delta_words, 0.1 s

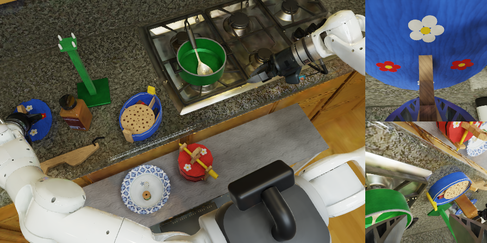R 229 754 556, -72 70 0, -41 -43 -81, 41. L -585 905 497, -29 69 67, -92 0 -39, 14. Camera 977, 0 89 46, 100 0 0

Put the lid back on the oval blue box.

R right 0 tipaway 0 open 1 L right 9 up 70 near 11 tipaway 1 close 14
